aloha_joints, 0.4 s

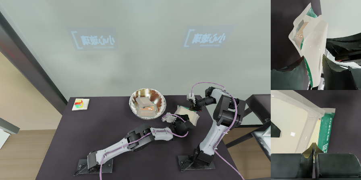R joints -24 116 83 -65 -39 -102, 353 -380 58, 16 62 -77, 97 -26 0, 0. L joints -74 156 118 12 -48 -104, 292 -324 55, 88 -38 -29, 23 -19 95, 33. Camera -127 66 863, 66 -2 -75, -3 -100 0
[-1.289, 2.719, 2.067, 0.214, -0.835, -1.821, 0.38, -0.421, 2.027, 1.449, -1.129, -0.685, -1.784, 0.00]

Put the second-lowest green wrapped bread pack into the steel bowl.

[-1.289, 2.717, 2.073, 0.219, -0.835, -1.820, 0.36, -0.421, 2.027, 1.449, -1.128, -0.685, -1.784, 0.00]
